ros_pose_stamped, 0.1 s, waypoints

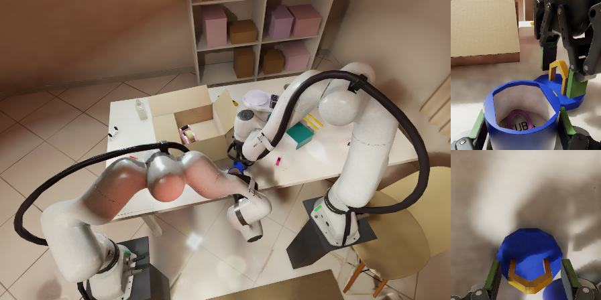R 345 -155 32, 0 -1 -100, -96 -29 0, 64. L 280 -101 22, 99 -1 -16, -1 -100 0, 70. Camera -306 84 1084, 57 -13 -81, -23 -97 0
right_pose: {position: {x: 0.3450, y: -0.1550, z: 0.0323}, orientation: {x: 0.804, y: -0.595, z: 0.002, w: 0.003}}
right_gripper: {position: 0.0639}
left_pose: {position: {x: 0.2796, y: -0.1006, z: 0.0216}, orientation: {x: 0.762, y: -0.004, z: 0.647, w: 0.002}}
left_gripper: {position: 0.0703}

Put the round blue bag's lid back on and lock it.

right_pose: {position: {x: 0.3462, y: -0.1541, z: 0.0315}, orientation: {x: 0.801, y: -0.598, z: 0.000, w: 0.003}}
right_gripper: {position: 0.0641}
left_pose: {position: {x: 0.2805, y: -0.0968, z: 0.0216}, orientation: {x: 0.766, y: -0.001, z: 0.643, w: -0.004}}
left_gripper: {position: 0.0302}
